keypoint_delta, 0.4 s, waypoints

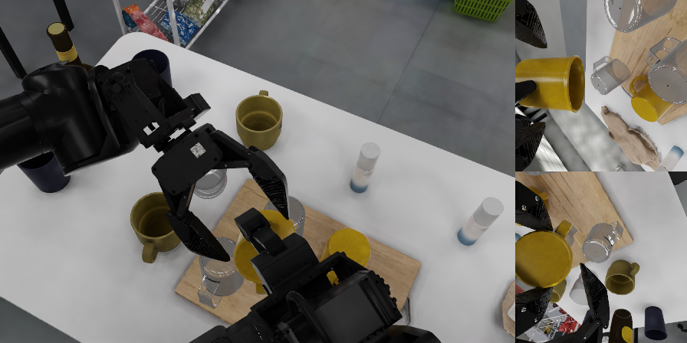R 4 621 249, -24 80 56, -48 -59 65, 69. L 5 615 256, 62 50 -60, 77 -54 35, 92. Camera 837, 0 86 51, 100 0 0

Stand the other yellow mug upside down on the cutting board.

R523519487473482506519535462 L465473534499502502506498504
